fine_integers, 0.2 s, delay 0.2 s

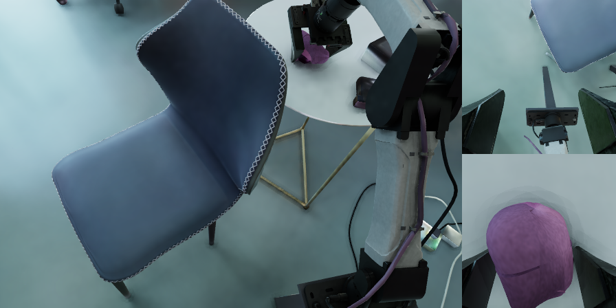R 540 -343 693, 43 1 -90, 2 -100 -1, 87. L 280 332 899, 45 -1 -89, 0 -100 1, 87. Camera 31 -6 1162, 47 -16 -87, -19 -98 8
54041,-34329,69313,-30537,-252,-6865,8656,28039,33233,89878,30485,-4,7292,8700

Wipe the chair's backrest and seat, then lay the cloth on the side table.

52350,-34452,79388,-30165,-317,-8892,8700,28037,33223,89882,30479,-22,7294,8700
